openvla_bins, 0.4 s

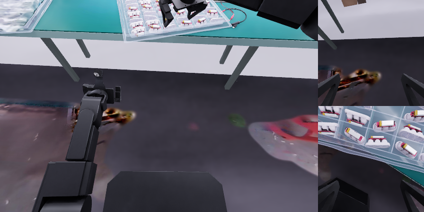R 67 -310 507, -17 20 97, 88 -42 24, 99. L -240 -81 644, -7 -46 89, 99 6 11, 99. Base. Camera 372, -1 -51 -86

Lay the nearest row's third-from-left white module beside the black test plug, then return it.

128 128 128 128 128 128 253 128 128 128 128 128 128 253 144 131 128
